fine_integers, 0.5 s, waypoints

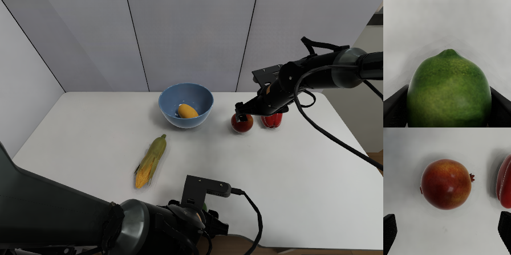R 399 -199 122, 41 11 -91, 27 -96 1, 99. L 128 -14 29, 36 -8 -93, -23 -97 0, 66. Camera -1 -20 523, 65 3 -76, 2 -100 -2
39948,-19886,12174,-29877,-4163,-6611,9915,12752,-1406,2929,30235,-3560,5855,6611

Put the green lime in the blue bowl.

39947,-19898,12170,-29890,-4192,-6617,9958,12979,-1042,5116,30347,-3502,5866,2491
